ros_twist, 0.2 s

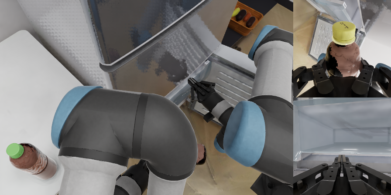R 435 -457 -144, 98 -17 -14, 17 99 0, 1. L 305 -116 -29, 11 -88 -45, 43 -37 82, 61. Camera 187 59 757, 33 -33 -89, -71 -71 0

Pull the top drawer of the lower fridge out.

right_twist: {linear: {x: 0.055, y: -0.004, z: 0.014}, angular: {x: 0.08, y: 0.44, z: 0.16}}
right_gripper: {position: 0.000}
left_twist: {linear: {x: 0.000, y: 0.000, z: 0.000}, angular: {x: 0.00, y: 0.00, z: 0.00}}
left_gripper: {position: 0.022}
